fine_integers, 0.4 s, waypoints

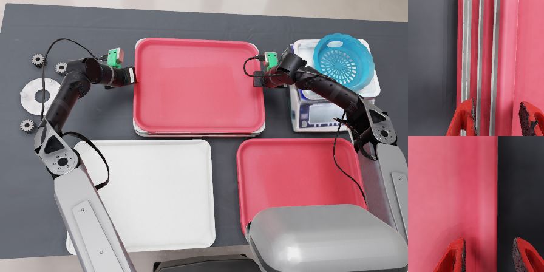R 619 -146 91, 28 -2 -96, -4 -100 1, 24. L 636 296 89, 30 -45 -84, -3 -89 46, 24. Camera 183 206 1010, 27 -14 -95, -7 -99 13
61913,-14610,9058,30988,-595,4376,2388,63568,29643,8875,26277,632,4132,2387

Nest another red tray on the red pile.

61934,-14574,9064,30988,-595,4376,0,63545,29512,8881,26272,651,4044,0
